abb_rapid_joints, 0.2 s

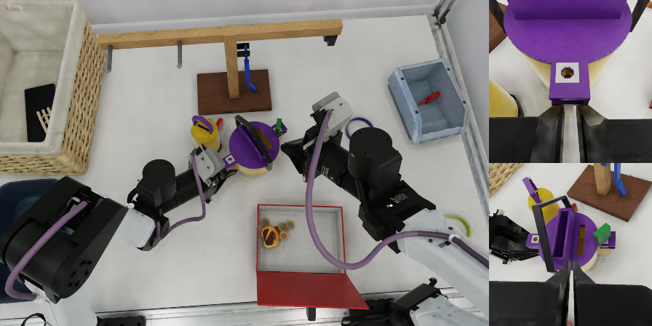R joints 25 74 35 19 -15 9, 323 -101 163, 73 60 -34, 56 -80 -22, 0. L joints -32 118 32 70 29 7, 327 18 39, 48 -85 -23, -87 -49 1, 8. Camera 68 -4 811, 33 -1 -94, -7 -100 -1
T_ROB_R: MoveAbsJ [24.5,74.2,34.5,19.1,-15.2,8.7], vmax, fine, tool0;
T_ROB_R: g_MoveTo 0.0;
T_ROB_L: MoveAbsJ [-31.6,117.6,32.5,70.4,28.7,7.3], vmax, fine, tool0;
T_ROB_L: g_MoveTo 8.4;

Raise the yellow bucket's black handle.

T_ROB_R: MoveAbsJ [24.5,74.1,34.5,19.0,-15.2,8.6], vmax, fine, tool0;
T_ROB_L: MoveAbsJ [-31.9,116.3,32.1,69.0,28.3,7.4], vmax, fine, tool0;
T_ROB_L: g_MoveTo 0.0;
